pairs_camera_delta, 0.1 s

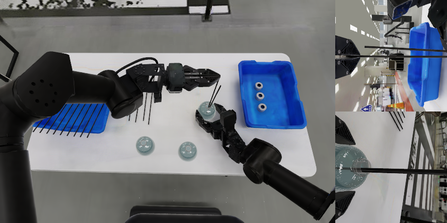R 167 -15 908, -32 -61 72, 93 -34 12, 80. L 154 -110 669, 98 -4 18, -11 -91 40, 3. Camera 856, -3 -39 -92

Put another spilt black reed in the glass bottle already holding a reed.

R: grip=-20 | L: position x=+7 y=+2 z=+13 rotation rx=-0.7 ry=+0.0 rz=+0.8 grip=-3
